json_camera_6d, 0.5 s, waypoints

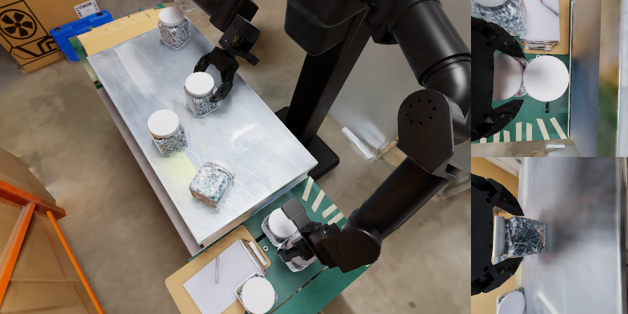R -116 -211 892, -60 66 46, 56 75 -35, 102. L 188 274 849, -10 29 95, 83 -50 24, 103. Camera 929, 2 -44 -90
{"right": {"position": [-0.116, -0.211, 0.892], "rotation": [0.576, -0.047, 0.816, 0.557, 0.753, -0.350], "gripper": 0.102}, "left": {"position": [0.188, 0.274, 0.849], "rotation": [-0.547, -0.814, 0.195, 0.831, -0.500, 0.244], "gripper": 0.103}}

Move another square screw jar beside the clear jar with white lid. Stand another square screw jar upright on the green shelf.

{"right": {"position": [-0.120, -0.277, 0.833], "rotation": [0.606, -0.084, 0.791, 0.566, 0.744, -0.355], "gripper": 0.103}, "left": {"position": [0.182, 0.239, 0.770], "rotation": [-0.594, -0.789, 0.157, 0.788, -0.532, 0.309], "gripper": 0.103}}
